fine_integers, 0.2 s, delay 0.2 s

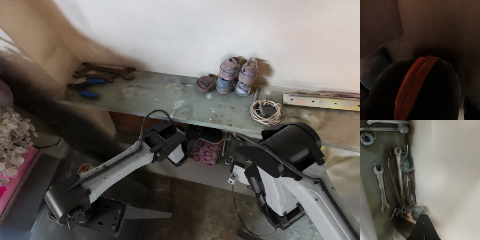R 272 -158 267, 73 6 -68, 68 -4 73, 0. L 451 108 86, 86 -12 -50, 49 -12 87, 75. Camera 57 -1 1013, 41 20 -89, 23 -97 -11
27213,-15775,26697,17739,17415,8345,0,45134,10845,8638,17104,14180,8687,7514

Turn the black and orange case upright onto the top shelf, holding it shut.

27190,-15770,26680,17752,17397,8341,0,45776,10697,8720,16979,14342,8549,7454
